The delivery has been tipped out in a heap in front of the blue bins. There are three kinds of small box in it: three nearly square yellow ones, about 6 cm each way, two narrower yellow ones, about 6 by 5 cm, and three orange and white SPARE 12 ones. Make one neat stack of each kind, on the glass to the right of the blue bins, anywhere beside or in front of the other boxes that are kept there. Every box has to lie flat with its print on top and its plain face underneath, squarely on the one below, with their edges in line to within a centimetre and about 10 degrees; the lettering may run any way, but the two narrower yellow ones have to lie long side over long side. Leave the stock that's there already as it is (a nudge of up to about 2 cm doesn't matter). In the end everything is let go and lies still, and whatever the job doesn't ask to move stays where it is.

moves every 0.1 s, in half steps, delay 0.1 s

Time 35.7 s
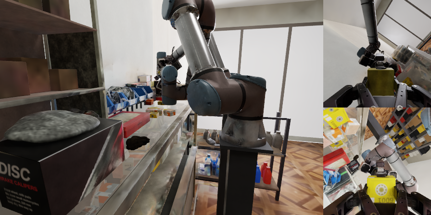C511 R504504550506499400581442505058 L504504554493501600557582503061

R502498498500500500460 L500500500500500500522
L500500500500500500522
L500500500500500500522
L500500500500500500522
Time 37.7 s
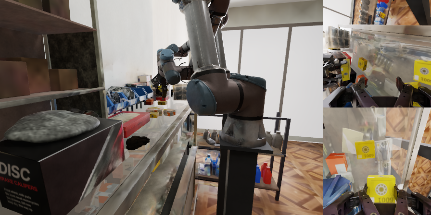C511 R503536604504590457594482470058 L503539561495576564495564423077

R495580599580488510490 L537556375415576530500
R496564573564490507490 L538542361416578524500
R497542544544494505490 L536524356421578519500
R499526524526496503490 L535512354426576514500
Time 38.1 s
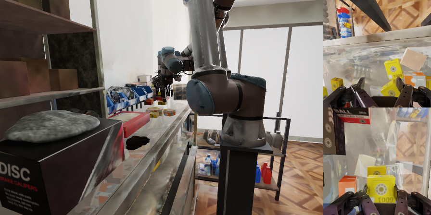C511 R502547617501600491596497472058 L508547547498594534463531412077

R500514512514498501490 L529500371437564508500
R501506506506500501490 L526494389448554504500
R499504504 L517492422465538501500
L512492451478524500500
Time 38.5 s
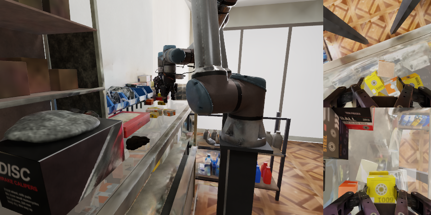C511 R502549619500600500596500473058 L512548530500600505437504423077

L505494473488514500500
L502496488494506501500
L501498494
hold
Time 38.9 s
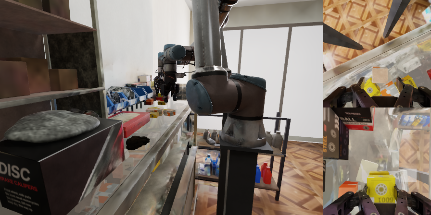C511 R502549619500600500596500472058 L512548526500600500433500426077

hold
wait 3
R500514500 L497520504
R498530500500498500490 L493542505
R498542500 L493566505
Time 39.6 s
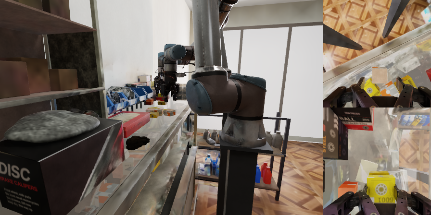C511 R502550619500600500596500472058 L512548527499600500432500426077

R498550498 L493586503500502498500
R498546498 L494582501
R500540498 L496574499
R500532498 L498560498
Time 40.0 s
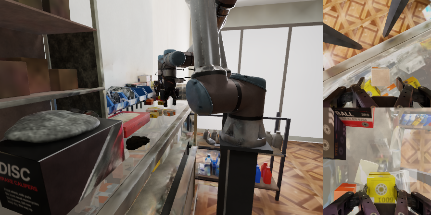C511 R502555620500600500596500473058 L511556527500600500432500427077

R500528498 L501550496
R500520498500498500525 L501540496
R500514498500498500525 L501534496
R500508498500498500525 L500526498500498500460
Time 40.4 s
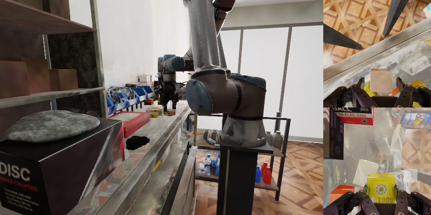C511 R502558619500600499596500473058 L511562527500600500432500427077

R500504498500498500525 L500518498500498500460
R500502498500498500523 L500512498500498500460
R500502498500498500506 L500508498
L501506496498500500460
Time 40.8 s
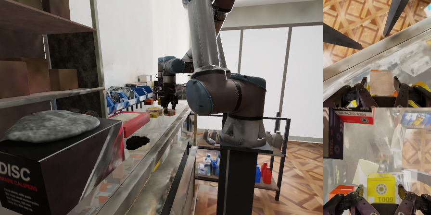C511 R502559619500600500596500474082 L511564527500600501432500426059

L501504496498500500460
L501504496498500500460
L501502496498500500460
hold
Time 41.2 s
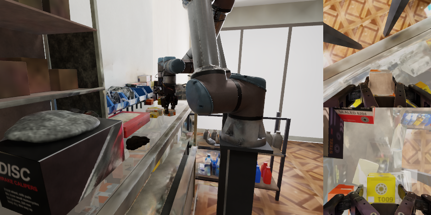C511 R502559619500600499597500474082 L511564527500600500432500426052

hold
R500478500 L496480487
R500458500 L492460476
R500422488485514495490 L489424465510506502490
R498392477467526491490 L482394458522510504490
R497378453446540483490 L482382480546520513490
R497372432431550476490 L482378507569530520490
